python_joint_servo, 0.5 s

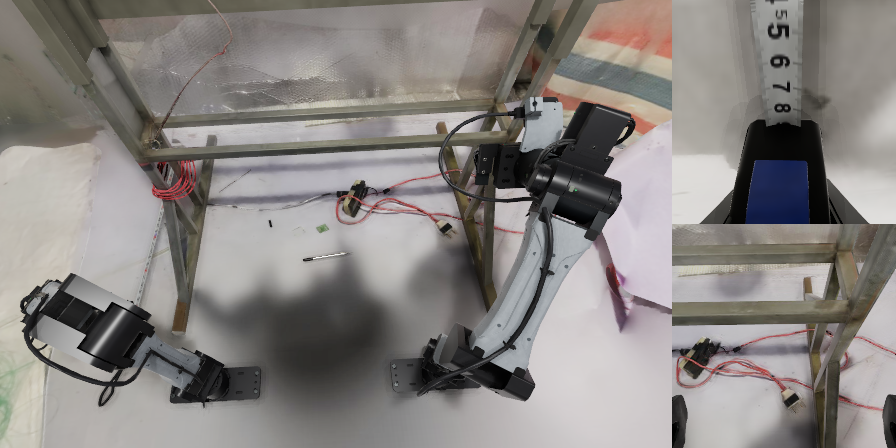R joints -31 76 113 -76 -25 -19, 285 -339 439, 82 0 -57, 0 -100 0, 98. L joints 64 97 56 -55 -11 68, 77 488 40, -22 -1 -97, -6 -100 3, 33. Camera -138 -32 927, 52 -1 -85, -4 -100 -2
right.servo_j([-0.537, 1.327, 1.972, -1.332, -0.433, -0.330])
right.gripper.move(0.098)
left.servo_j([1.122, 1.686, 0.969, -0.968, -0.198, 1.180])
left.gripper.move(0.033)

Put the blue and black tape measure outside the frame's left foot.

left.servo_j([1.106, 1.712, 0.949, -0.929, -0.241, 1.143])
left.gripper.move(0.000)
